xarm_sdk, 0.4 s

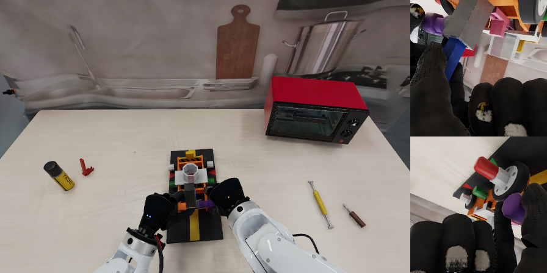R 391 -28 90, 6 46 -89, -99 -8 -11, 22, tips -3 -138 192, 2 -172 187, -4 -127 90, 6 -125 86, 10 -127 69. L 369 27 137, 27 -85 -46, 92 8 38, 9, tips -14 149 186, -14 161 176, -11 134 94, -1 132 79, 10 126 67. Camera 93 -15 699, 68 1 -73, 0 -100 -2
right.set_servo_cartesian([391.0, -28.0, 90.0, -172.9, 26.6, -81.9])
right.set_gripper_position(209)
right.move_thumb(-3.4, -137.7, 191.9)
right.move_index(2.4, -171.8, 186.8)
right.move_middle(-3.7, -127.0, 90.3)
right.move_ring(6.4, -125.2, 85.7)
right.move_little(10.2, -126.8, 69.3)
left.set_servo_cartesian([369.4, 27.4, 136.6, 140.5, 53.1, 61.6])
left.set_gripper_position(88)
left.move_thumb(-14.3, 149.0, 185.9)
left.move_index(-14.3, 160.5, 175.9)
left.move_middle(-11.0, 133.8, 94.4)
left.move_ring(-1.4, 131.8, 79.4)
left.move_little(9.8, 125.8, 67.1)

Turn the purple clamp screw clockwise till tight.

right.set_servo_cartesian([391.8, -25.1, 94.7, -191.5, 26.2, -89.9])
right.set_gripper_position(0)
right.move_thumb(-3.4, -137.6, 191.9)
right.move_index(2.2, -172.1, 187.0)
right.move_middle(-3.8, -127.0, 90.2)
right.move_little(10.3, -126.7, 69.4)
left.set_servo_cartesian([369.7, 27.7, 136.6, 140.5, 53.1, 61.6])
left.set_gripper_position(0)
left.move_thumb(-14.9, 149.6, 185.7)
left.move_index(-14.5, 160.9, 176.1)
left.move_middle(-10.9, 133.8, 94.4)
